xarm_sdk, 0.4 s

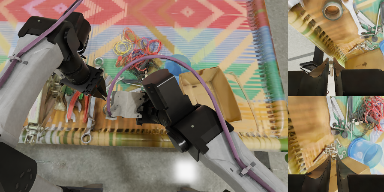R 283 -25 152, 42 45 -79, 90 -11 42, 9. L 302 125 152, -9 -12 -99, 90 -44 -3, 8. Camera 107 -6 703, 34 1 -94, 3 -100 0
right.set_servo_cartesian([283.4, -24.7, 152.2, 152.0, -26.5, 96.6])
right.set_gripper_position(85)
left.set_servo_cartesian([301.9, 124.8, 152.0, -178.5, 8.7, 63.9])
left.set_gripper_position(74)

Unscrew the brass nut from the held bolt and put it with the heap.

right.set_servo_cartesian([330.9, -48.1, 139.5, 158.3, -8.7, 97.3])
right.set_gripper_position(0)
left.set_servo_cartesian([294.1, 163.6, 154.0, -178.8, 0.5, 72.8])
left.set_gripper_position(0)
